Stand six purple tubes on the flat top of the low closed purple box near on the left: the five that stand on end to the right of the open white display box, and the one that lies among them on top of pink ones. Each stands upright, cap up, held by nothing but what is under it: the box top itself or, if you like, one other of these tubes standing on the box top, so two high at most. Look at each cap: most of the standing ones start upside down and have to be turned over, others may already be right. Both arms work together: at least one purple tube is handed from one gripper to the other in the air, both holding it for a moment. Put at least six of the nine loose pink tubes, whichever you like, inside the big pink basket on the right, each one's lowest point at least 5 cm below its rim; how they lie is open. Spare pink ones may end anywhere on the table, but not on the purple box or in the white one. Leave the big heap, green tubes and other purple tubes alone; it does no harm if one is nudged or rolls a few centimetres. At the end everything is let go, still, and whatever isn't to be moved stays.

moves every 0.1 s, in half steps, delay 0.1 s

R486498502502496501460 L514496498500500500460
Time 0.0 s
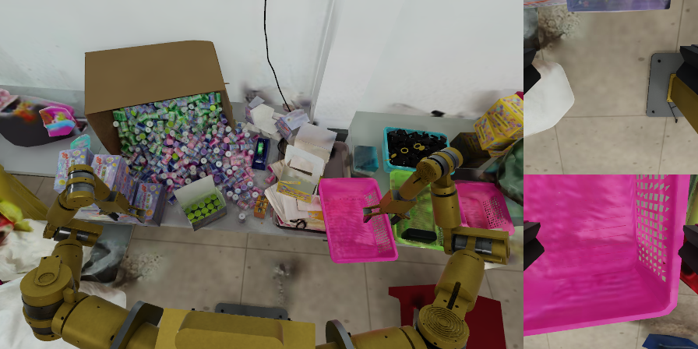C561 R617765346500600498600500493092e651713311 L378776350500600500600500492092e341729328

R469498505503492502460 L529492491497500500460
R435496513509486504467 L569486490497512500460e531470536
R407494518514478505486e473486520 L600480490497524500477e552456551
R382490525517470507500e468482524 L616478501499532502494
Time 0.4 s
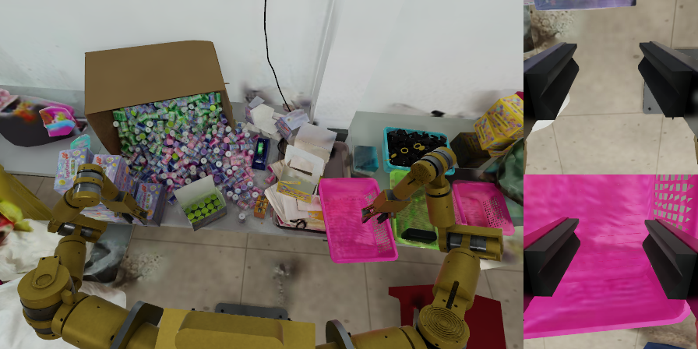C561 R606764349497600504600503502047e646713314 L391773349500600499599500485039e349726334

R376482527521466508500 L638482509498538499500
R366480528526460511500 L647492518500542497500e603460548
R363480528528456512500 L644496525500542497500e594454537
R364480526531456515500e468504514 L631502536502540497500
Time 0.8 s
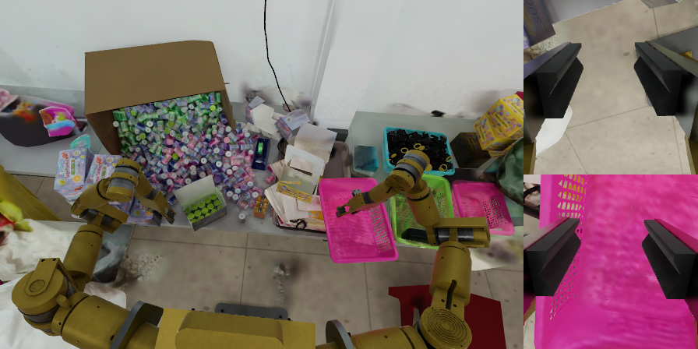C561 R579760356487597521595506530047e639712318 L420771353501600499590498457039e368719343

R365478525533456516500e478508507 L635506541505540496500
R371478524531458515500 L631512546509540494500
R368478524531460515500 L630514552513540492500
R381482519527466514500 L622518559517538493500
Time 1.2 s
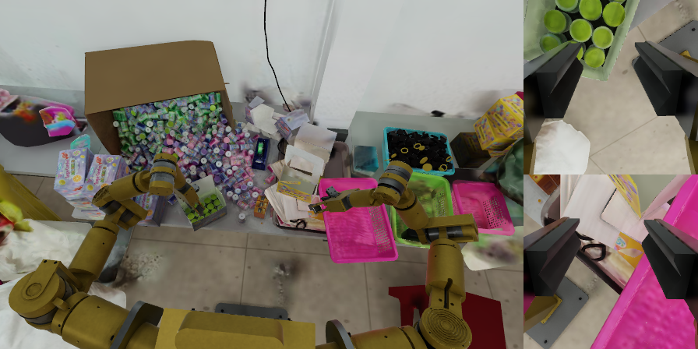C561 R552754364468587538580504559047e633715320 L448773364507600506573499432039e386714346

R395486514522472513500 L620520563522538493500
R427492507516480509500 L616524567529538494500
R456498500509486504500e504502498 L615524569535538493500
R480500498503492502500e511492498 L609528567541538494500
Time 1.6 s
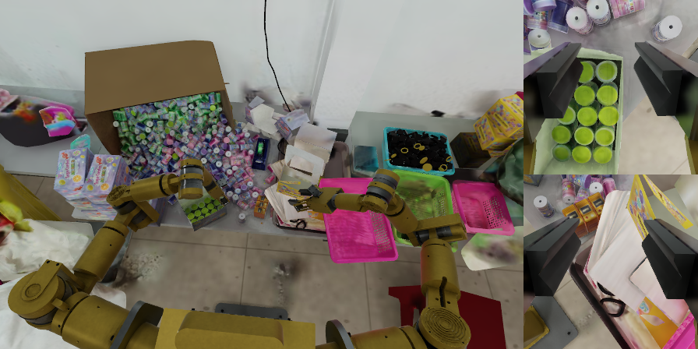C561 R536752367456579543570499572047e629718320 L474776381518595525551513415039e397713345

R495502494 L600532566544538497500
R497502493 L572552541533530499500
R496502495 L541568519520518502500
R496502495 L511562505508508503500
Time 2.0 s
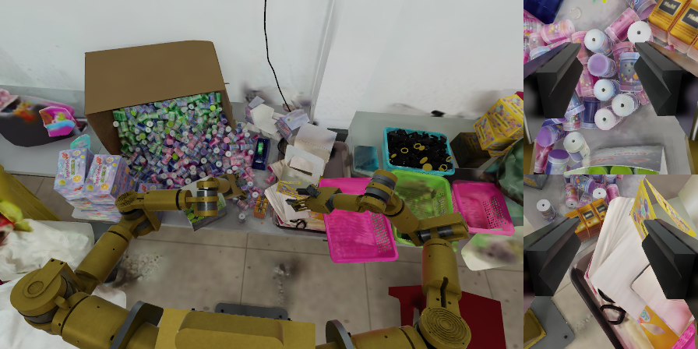C561 R536752367456579543569499572047e630717320 L491783392528585545533536412039e400718342

R496502495e513488499 L498554496
R498500496e513488499 L496532495
L495516494
L495508497
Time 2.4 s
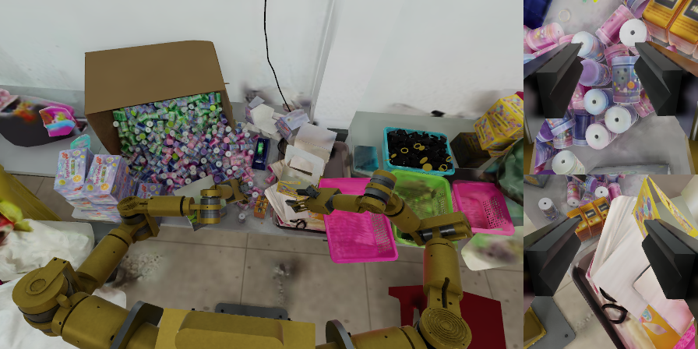C561 R536752367456579543569499572047e631716320 L492789392528585545531536412039e400722340

L495508497
L497508498
L497508498
L497506498
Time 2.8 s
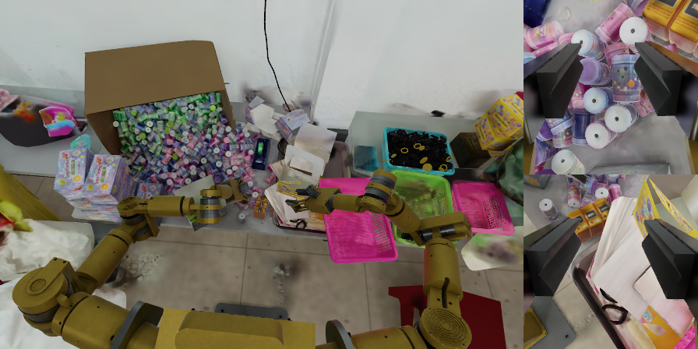C561 R535752367456579543569499572047e631716320 L491789392527585545532536412039e400722340

hold
hold
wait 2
L496516499503500500500
L493532500506502499500
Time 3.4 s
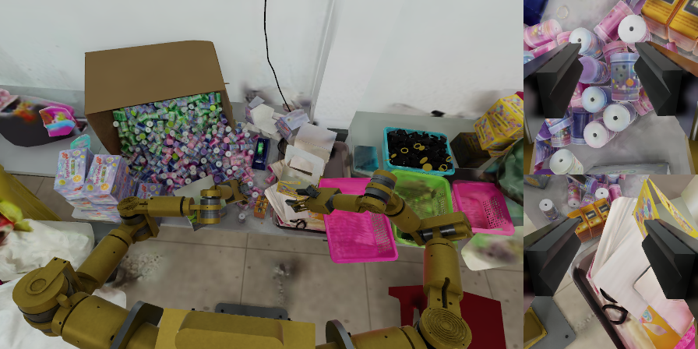C561 R535752367456579543569499572047e631716320 L491790392527585546531537412039e399724340

L491552496
L490560498502502501500
L494550498
L495538497
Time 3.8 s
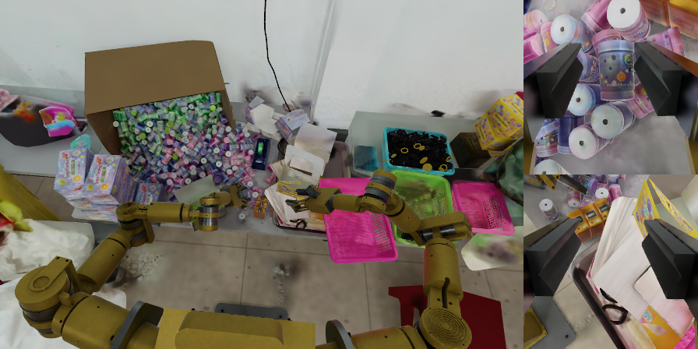C561 R535752367456579543569499572047e631716320 L490800392528584547529539413039e397729338

L498518499500500500460
L498506499500500500460
L500502500500500500473
L500502500500500500474
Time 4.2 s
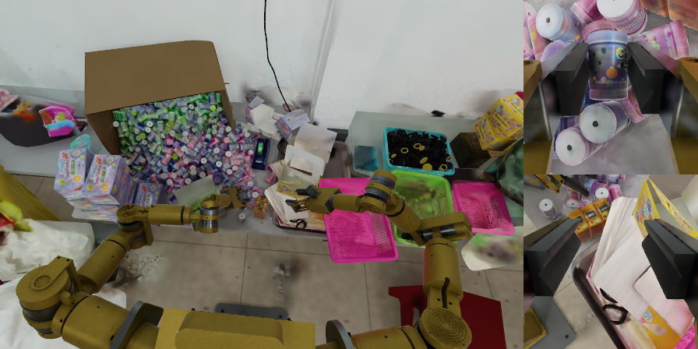C561 R535752367456579543569499572047e631716320 L490802392529584547529539413026e396730337

L498500499500500500474
L498500499500500500474
hold
hold
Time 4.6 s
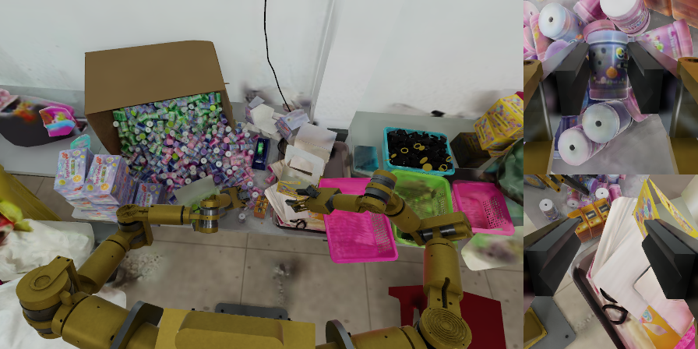C561 R535752367456579543569499572047e629715321 L490802392528583547529540413026e396730337

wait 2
R488498499502502497500 L500484500
R477496498503504492500 L500470500
R441484500515506486500 L500442503498498499490
R414474503524506480500 L502420504497496498490
R391454502541500480500e349452526 L508410506480474486490
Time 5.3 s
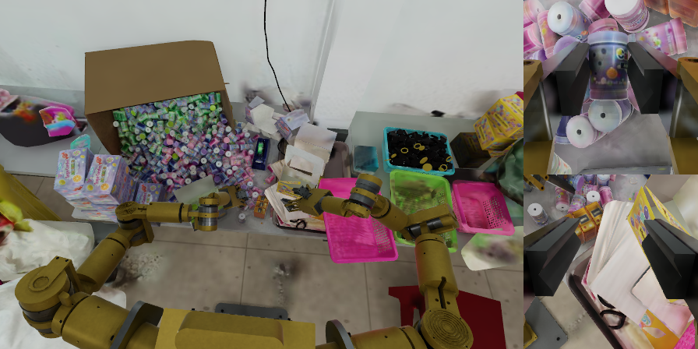C561 R527750368467579552573486567047e614712324 L488794391527585546531537413026e398725339

R385444500554498482500e349452509 L511408508465454477490
R386440498562496482500 L516408509458446473490
R387440496562494485500 L517412507456444472490
R405458506551494490500 L514420505455446470490
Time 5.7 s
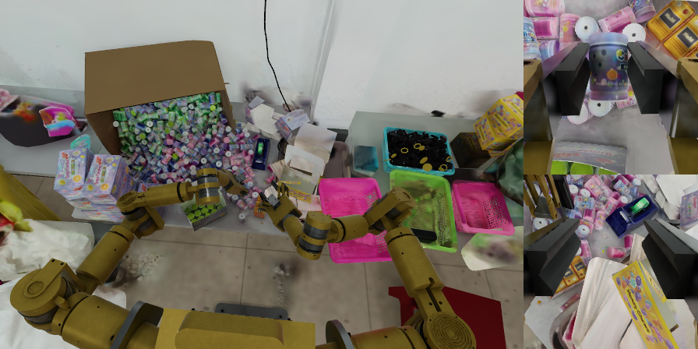C561 R506738371477552582570450551047e587705325 L489778391528592529567502426026e402715343

R423476519540496492500 L512426504455446470490
R459498527521498495500 L508426503453444469490
R478514524 L509428501453446469490
R497510518 L507430500450448470490
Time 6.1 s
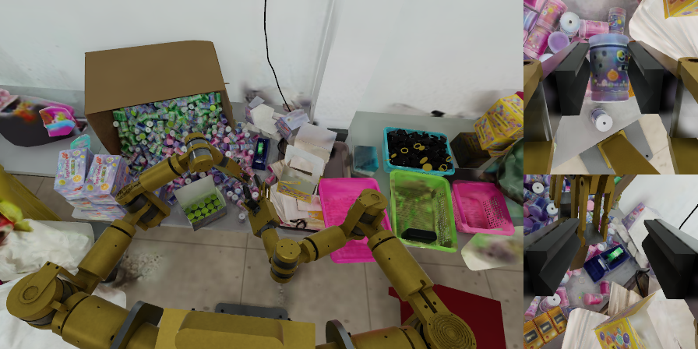C561 R495736376477538590567439543047e576705322 L491764391541591510587464465026e403706345

R501504506 L506430502449450469490
L503430502449450469490
L502434501449450471490
L502444501457458474490
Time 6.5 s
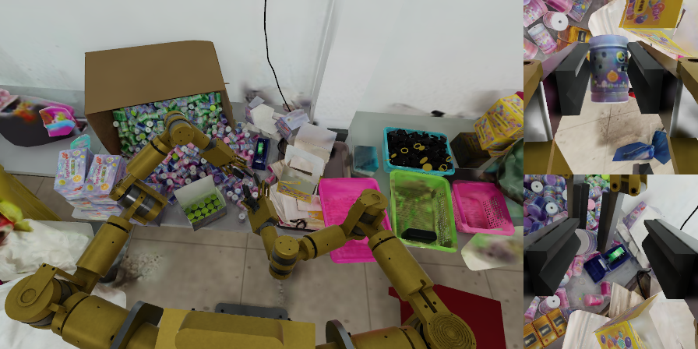C561 R495736376477538590567439543047e577706322 L493751390560580495579442518026e399704347

L500456503463468479490
L500474503475480487490
L500486503487488494490
L500494500495494497490
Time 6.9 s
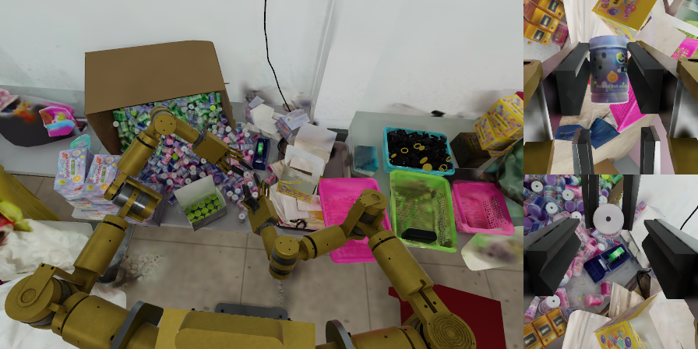C561 R495736376477538590567439543047e577706322 L493744390569572492568440543026e394705348

hold
hold
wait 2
R495504511
R488508524
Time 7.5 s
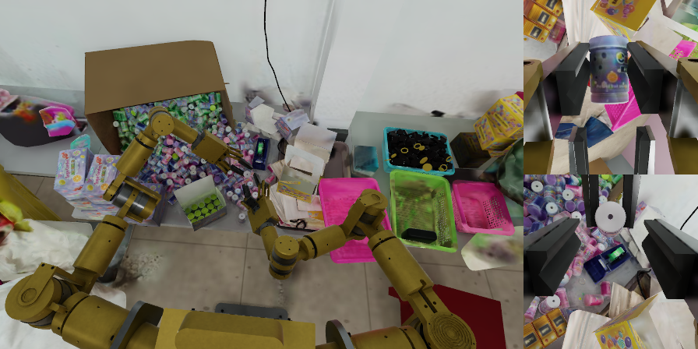C561 R495737377477538590567439543047e577706322 L493744390570571492567440543026e393705348

R489514534
R490518539
R493516534
R496512527
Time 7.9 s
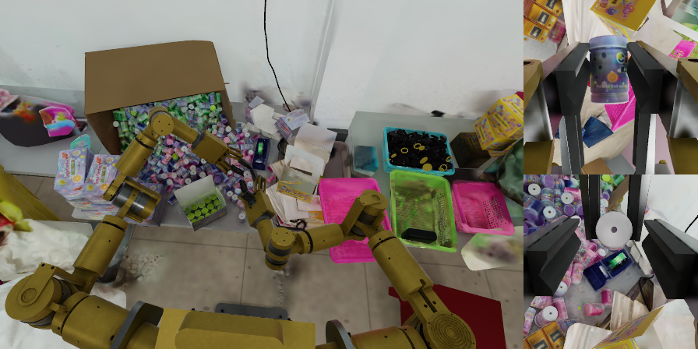C561 R492739384477538590567439543047e577707322 L493744390570571492567440543026e393705348

R500506514498502499460
R502502504498502499460
R500500500500500500465
R500500500500500500475
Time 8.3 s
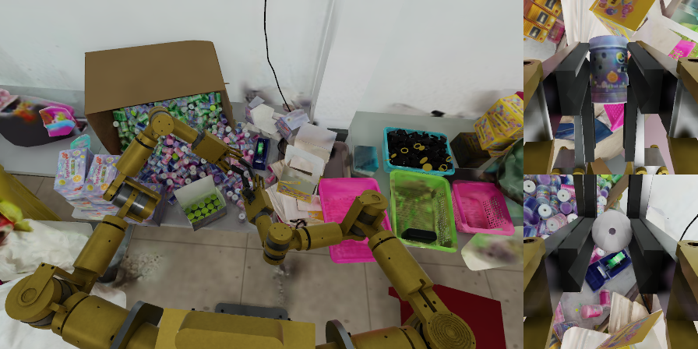C561 R492740386478538590567439543025e577707322 L493744390570571492567439543026e393705348

R500502500500500500475
R500500500500500500476
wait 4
L500500500500500500522
L500500500500500500522
L500500500500500500520
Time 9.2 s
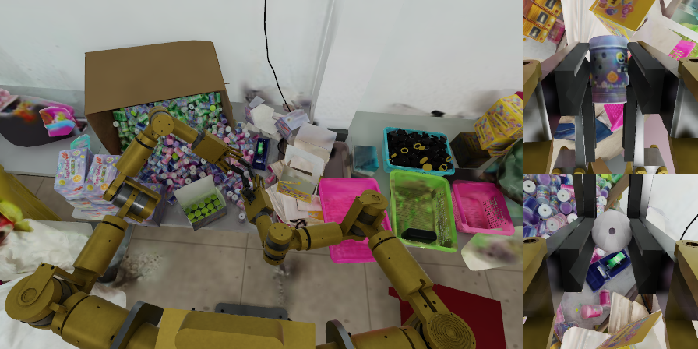C561 R492740386478538590567439543024e577707322 L493744390570571492567439543043e393705348

L500500500500500500505
hold
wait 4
R504494488 L490490503
R506490475 L480480503
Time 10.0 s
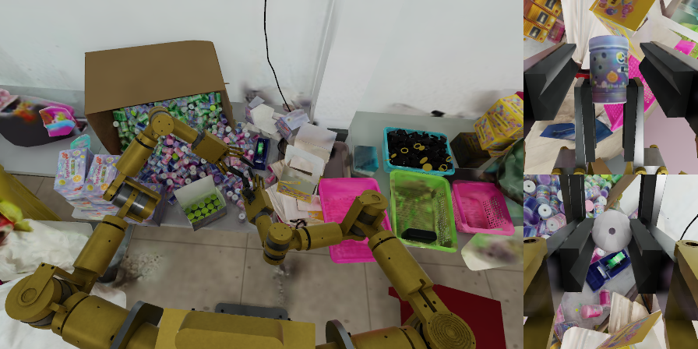C561 R493740386478538590567439542024e578707323 L492744390570571491567440544046e392705348

R504486471491494509490 L464464506508508499500
R503486468482488519490 L451450510517514497500
R509484480468484531490 L445454508533528491500
R508484486457480540490 L444466502548542487500
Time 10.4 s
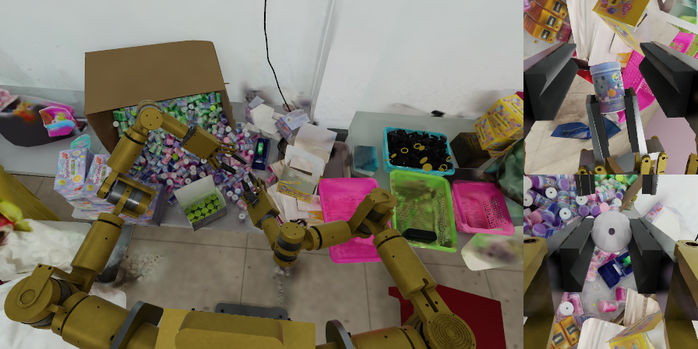C561 R491738377464547580569456557024e588707324 L484735391571570492570433525046e386704348

R513486495453484543490 L444482492552542485500
R517488500452486544490 L443492484554542482500
R514492500452488544490 L443500477557538482500
R515494503451492546490 L446502472558536480500
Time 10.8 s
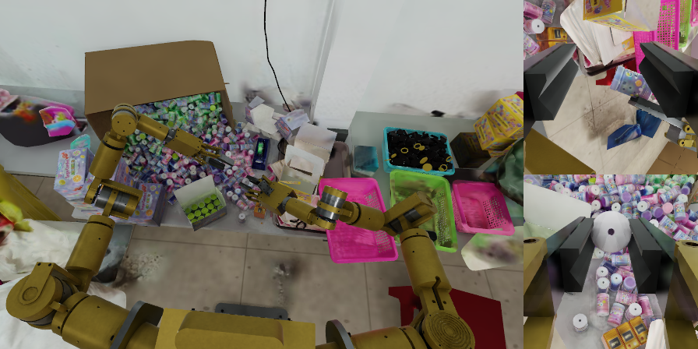C561 R490734374436555554566503575024e611713325 L473731387577563496560425472046e373713346

R510496502451494551490 L451508468559532478500
R509500501451496556490 L456506469559528478500
R508504499452498557490 L463508462563526481500
R505508496456500559490 L470508462563524481500
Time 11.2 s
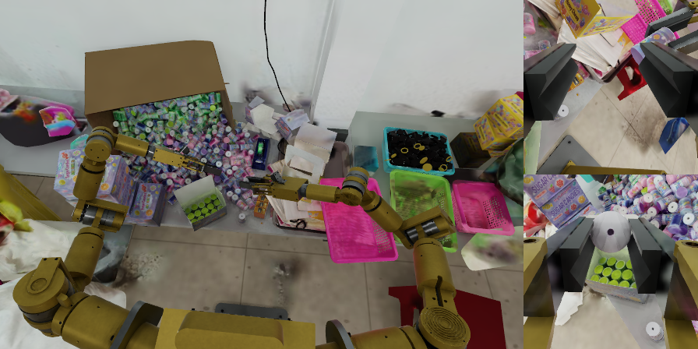C561 R490731372413538532549553570024e625728316 L465730380587550504536443426047e359730336

R503510492461502558490 L480508462562522482500
R501514488465502556490 L488504465562520482500
R500516490474500543490 L498504464560518484500
R499516492481500531490 L507504466558516487500
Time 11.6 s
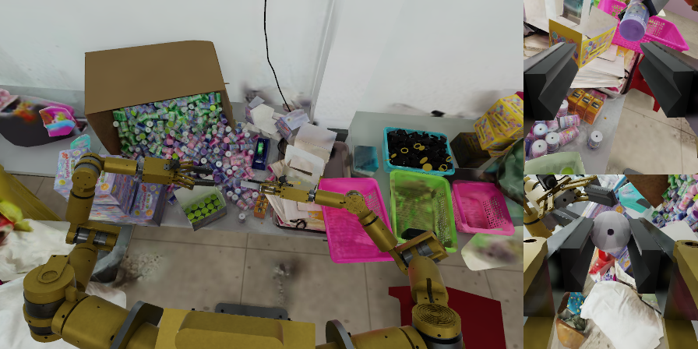C561 R490731370404508527522581555024e626747302 L463729373594534509516483403047e352744323

R497506493489500519490 L522502469555516488500
R496504495493500510490 L530500475551514490500
L533504481537510492500
L534506490525508496500
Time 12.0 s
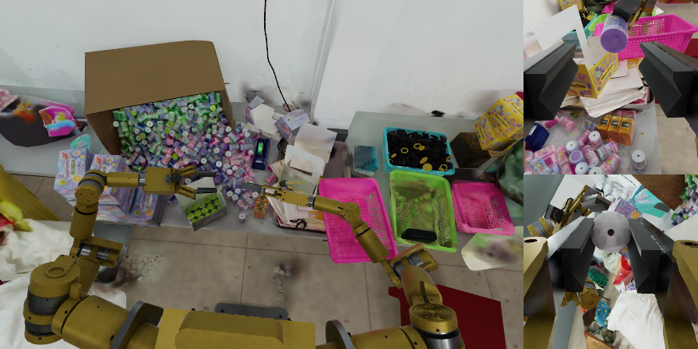C561 R489731369404500526514585551023e622754296 L468729369597523511506521402047e354752315

L535506495511504498500
L533506499
L518504498
L507502497
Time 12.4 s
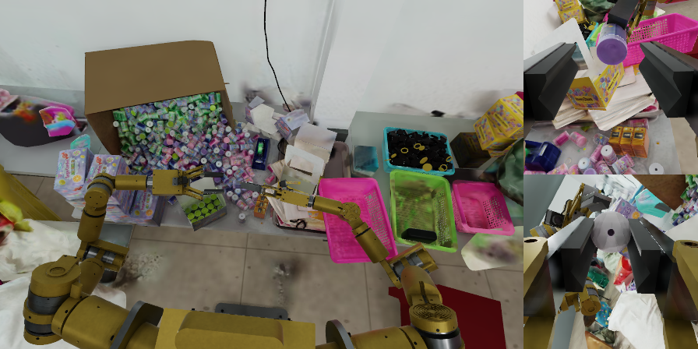C561 R489731369404500526514585551023e622754296 L473729369597521511505527404047e358755314

hold
hold
L514504500
L527508500
L537510499
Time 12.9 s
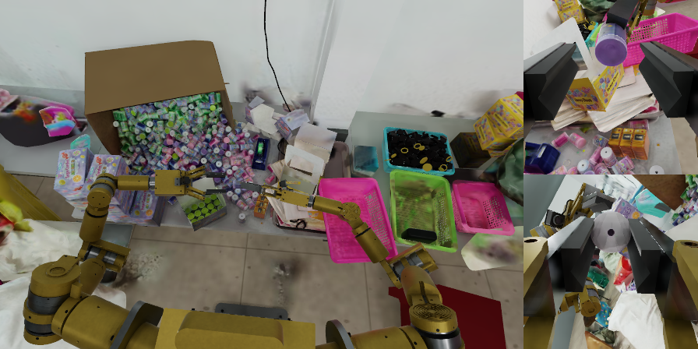C561 R489731369404500526514585551023e622754296 L476730369597521511505527404047e360755314

L546512501498502499500
L539508500
L532504500
L516500502500500500460
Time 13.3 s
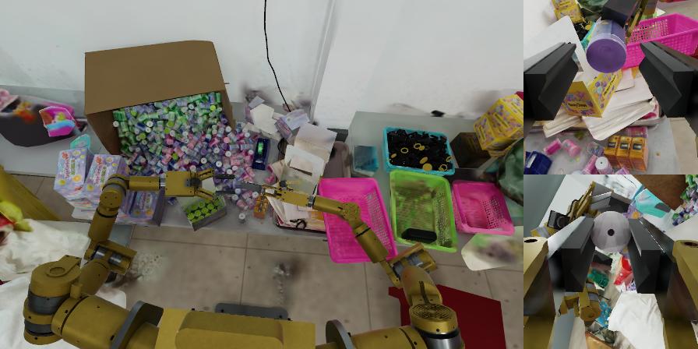C561 R489731369404500526514585551023e622754296 L483733369597521510505526403047e364756315

L506498499500500500460
L500498500501500498465
L500498500500500500474
L500500500500500500475
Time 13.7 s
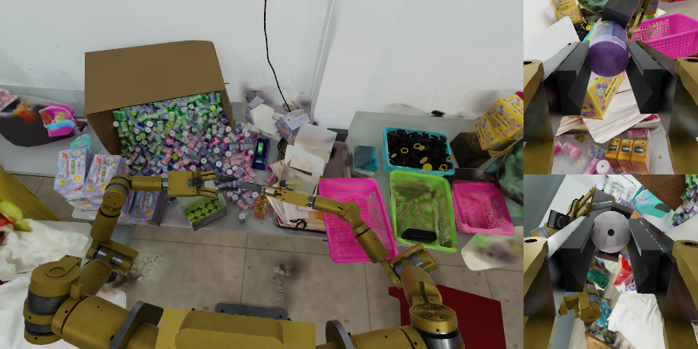C561 R489731369404500527514585551023e622754296 L484732369597521510505526404025e365756315

L500498500500500500475
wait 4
R500500500500500500526
R500500500500500500526
R500500500500500500523
R500500500500500500506
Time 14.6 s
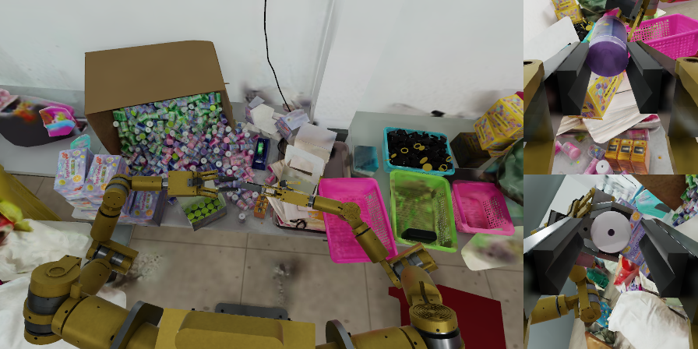C561 R489731369404500527514585551047e622754295 L484732369597521510505526403025e365756315

hold
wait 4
R514500498 L487498498
R527500492 L472494498
R544506490501500496500 L436500504501502513490
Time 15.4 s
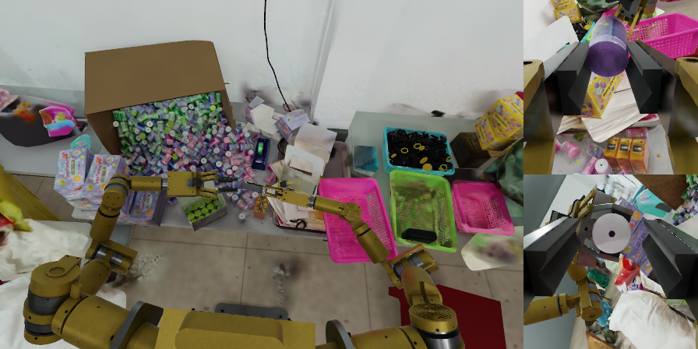C561 R491731368404500526514585551047e625753295 L482732369597521510504526404025e362754317

R555510485500500493500 L407506508500502524490
R531538495502498477493 L381512526501502540490
R499564502502496460493 L370524538502504553490
R475578507505494447494 L365522549505502559490
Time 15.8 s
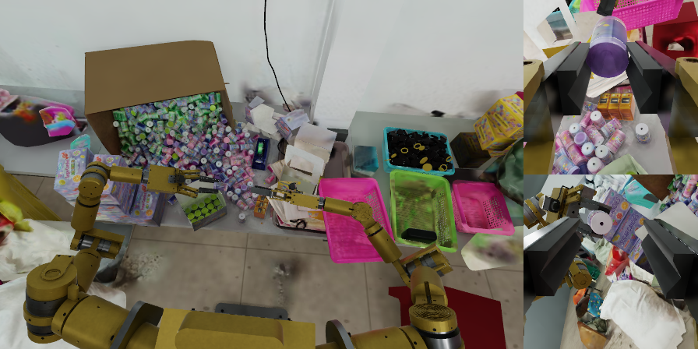C561 R497739367404516525526583550041e630747299 L459737371588548505493524403025e353741326

R463592511510492441500 L369520550506500561490
R460594508512494438500 L371522548505498565490
R460590504515496437500 L372522547504496567490
R465588497518498437500 L374524546503492568490
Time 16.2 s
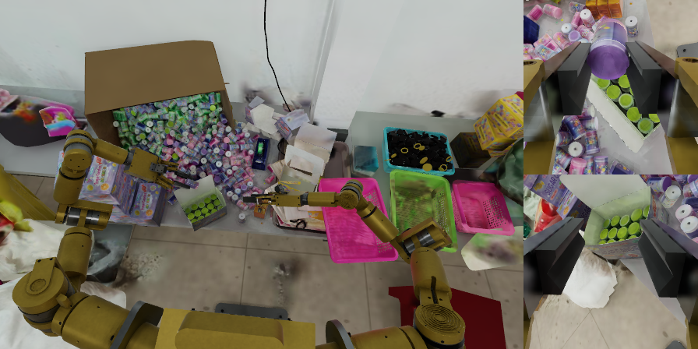C561 R491763368421557524559559555041e621732314 L431745379554584506482519403025e352717339

R466586493518500437500 L377526546502490570490
R465586490519504435500 L380532542500488569490
R464588489520508433500 L382538539499486568490
R465580487517504448500 L385548534497486567490
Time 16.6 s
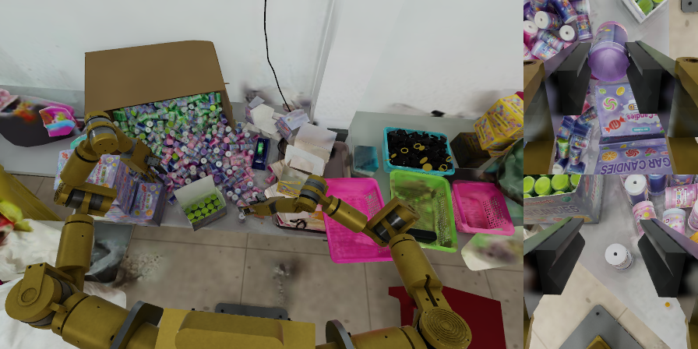C561 R489785369460584537583515554041e595722321 L403754388505600509486509401025e361703346

R467576484511502464500 L388554531494484564490
R484560488504502483500 L412558521493486551490
R486538485 L435560513494488540490
R500520497 L468552504497494522490
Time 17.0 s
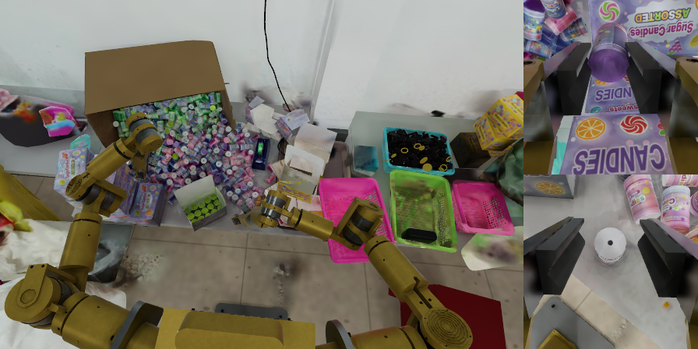C561 R485797367474587541584500554041e576720318 L384765394466594504495502400025e370701348

R501508498 L494542498498500506490
L500524497
L498508496
hold
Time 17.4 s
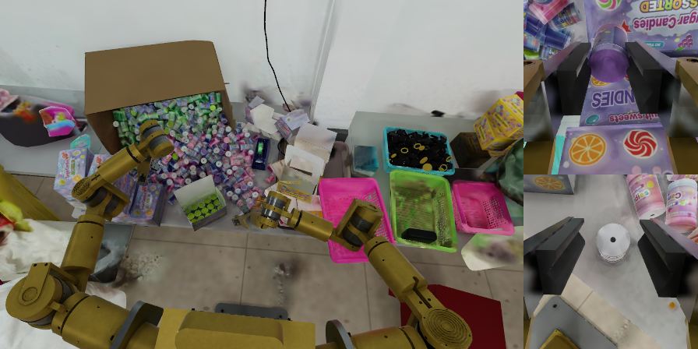C561 R485798367474587541584500554041e576721317 L383770394463593503494501400025e372704348

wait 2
R500512503 L490514500499500502490
R499522504500502497500 L480526501499500504490
R500532503 L482534497
R496536499 L488538496
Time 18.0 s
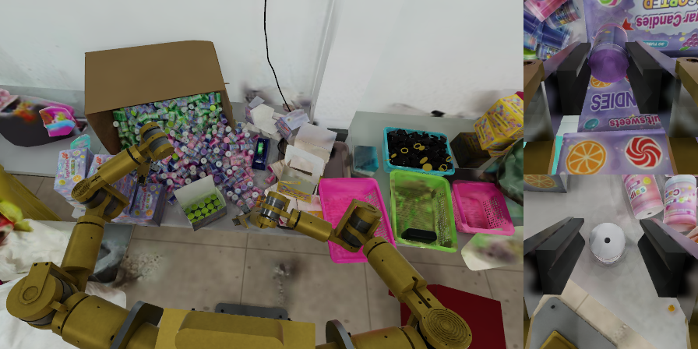C561 R485802368475587541585499553041e576722317 L381774394462593503495501400025e371706347

R501532498 L492532497
R501526496 L497526498
R500514497500502500460 L498514499499500502514
R501504498500502500460 L497506498499500502514
